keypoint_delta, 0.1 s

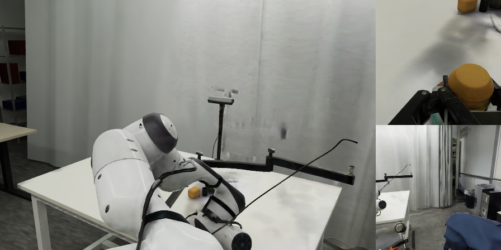R 73 715 1099, -25 43 87, 96 0 27, 50. Camera 753, 0 25 97, 100 0 0

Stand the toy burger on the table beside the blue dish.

R499479499539501511461501489
